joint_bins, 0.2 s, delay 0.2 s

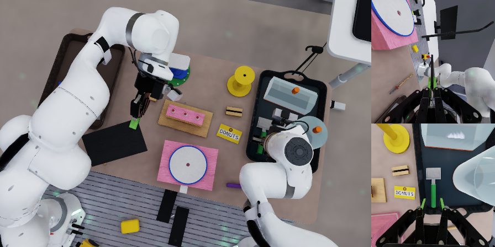R joints 1 -21 12 -154 1 147 16, 439 -336 87, 21 -2 -98, -7 -100 0, 43. L joints -38 38 19 -63 -29 35 72, 369 129 251, -91 14 -39, -38 5 92, 8. Camera 232 -73 1048, 21 5 -98, 22 -98 0

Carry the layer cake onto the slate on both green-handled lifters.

127 128 128 128 128 128 128 126 131 125 133 121 116 135 117 1
